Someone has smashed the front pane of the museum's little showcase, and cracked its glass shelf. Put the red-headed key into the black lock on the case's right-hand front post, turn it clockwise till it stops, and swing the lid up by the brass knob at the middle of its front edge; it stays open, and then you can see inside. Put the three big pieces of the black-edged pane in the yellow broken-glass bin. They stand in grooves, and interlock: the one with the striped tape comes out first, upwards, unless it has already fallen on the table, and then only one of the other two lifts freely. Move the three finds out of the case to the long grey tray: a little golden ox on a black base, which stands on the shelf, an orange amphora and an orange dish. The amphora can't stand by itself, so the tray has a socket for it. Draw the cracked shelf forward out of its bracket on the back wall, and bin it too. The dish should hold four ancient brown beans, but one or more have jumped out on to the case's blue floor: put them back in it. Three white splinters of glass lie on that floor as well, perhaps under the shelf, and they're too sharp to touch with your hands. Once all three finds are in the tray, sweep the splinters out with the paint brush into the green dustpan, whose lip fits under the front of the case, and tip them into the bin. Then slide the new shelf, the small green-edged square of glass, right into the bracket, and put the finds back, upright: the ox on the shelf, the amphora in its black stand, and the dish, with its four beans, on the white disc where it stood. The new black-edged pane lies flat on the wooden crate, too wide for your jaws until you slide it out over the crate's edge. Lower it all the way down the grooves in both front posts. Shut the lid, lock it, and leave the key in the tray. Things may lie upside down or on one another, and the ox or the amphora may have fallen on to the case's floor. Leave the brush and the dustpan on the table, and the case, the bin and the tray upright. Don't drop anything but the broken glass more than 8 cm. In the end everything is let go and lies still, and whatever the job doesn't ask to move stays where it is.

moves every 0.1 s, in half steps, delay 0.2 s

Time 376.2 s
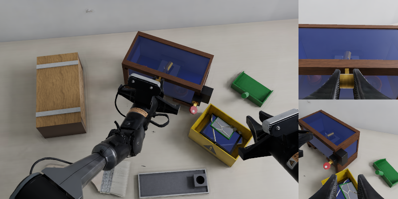C564 R559672322468548582593498538025 L509700363533533588594500465016

L500520498
L500520498
L500520498
L500520498
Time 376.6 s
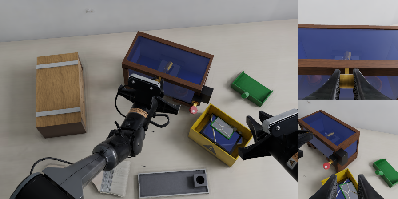C564 R559672322468548582593498538025 L509700363533533589594500465016

L500520498
L500520498
L500520498498502502523
L500520498498502502523
L498514498498502500513
hold
L496496498
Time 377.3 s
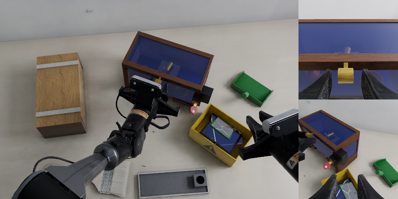C564 R559672322468548582593498538025 L509704363533534588593502464038

L498496498
L498494500
L498494500
L500494500
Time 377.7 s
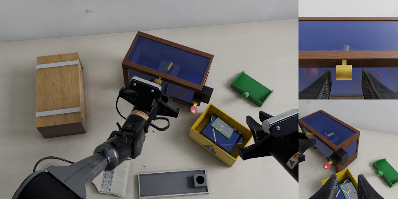C564 R559672322468548582593498538025 L509704363534535587593501464038

L500494500
L500496500
hold
hold
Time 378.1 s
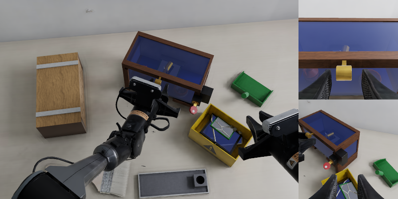C564 R559672322468548582593498538025 L509704363534534588593501463038

hold
L491486475
L481474450
L485476456
L511480451494510499500
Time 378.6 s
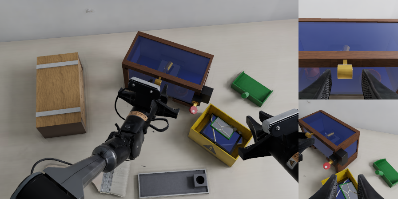C564 R559672322468548582593498538025 L508702361534534588593501464038

L536486444488518501500
L533494453488516501500
L546500451484520500500
L552504449482524500500
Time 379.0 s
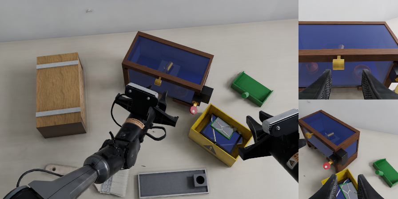C564 R559672322468548582593498538025 L509697353538535585592499460038

L559504436477528504500
L564500426477528506500
L550498443481522504500
L545498438481520508500
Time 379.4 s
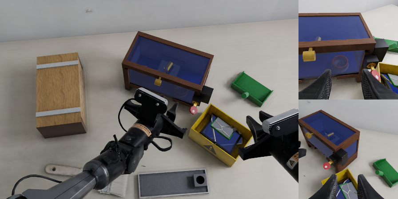C564 R559672322468548582593498538025 L517698344548543576586495449038

L539500432478520514500
L533500435478520516500
L529504439480518516500
L513506455486506519500
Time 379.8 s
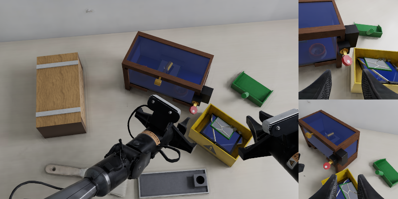C564 R559672322468548582593498538025 L524698334554554565580493440038

L504512448485502529500
L488516461488492539500
L475518473493484546500
L470518499503476545500
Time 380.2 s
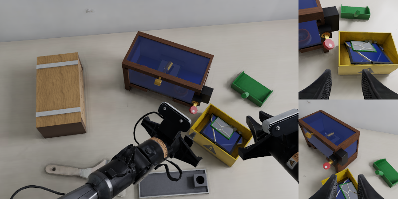C564 R559672322468548582593498538025 L526699325551565556576496436038

L470518515509472543500
L478522532518470538500
L483522542522470535500
L497520548529470527500
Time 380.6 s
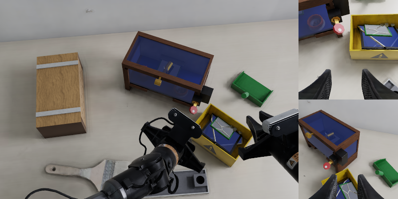C564 R559672322468548582593498538025 L522702323528574561581515444038

L507518551536472522500
L519518550538476516500
L525516545539482512500
L517508532527486509500
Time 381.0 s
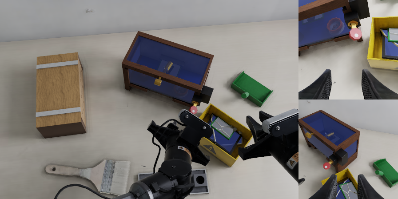C564 R559672322468548582593498538025 L523705331510566575584535459038

L518504524524490505500
L520502522522492502500
L520504520522494502500
L513504513518494502500
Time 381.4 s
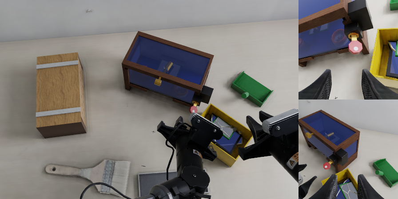C564 R559672322468548582593498538025 L527708335503554584585543469038

L509502511514494501500
L509500511514494501500
L511500511514496501500
L511500511516496502500
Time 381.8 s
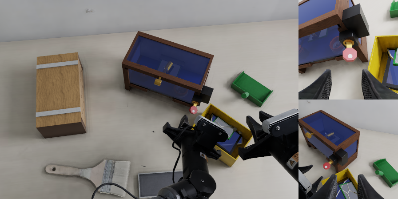C564 R559672322468548582593498538025 L530710337503548588585545473038

L511502511516496502500
L507500509514494501500
L501498506510494501500
L497494506506494501500
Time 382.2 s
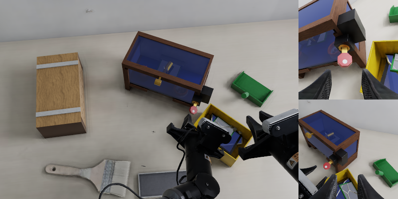C564 R559672322468548582593498538025 L532711339503543590585547475038

L495494506506496501500
L495494506506496501500
L495496506506496503500
L496498504
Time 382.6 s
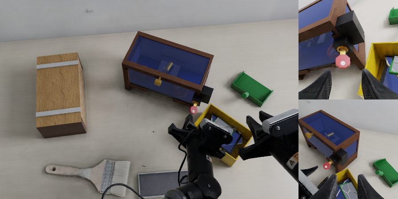C564 R559672322468548582593498538025 L533711339503541591585547476038

hold
hold
hold
hold
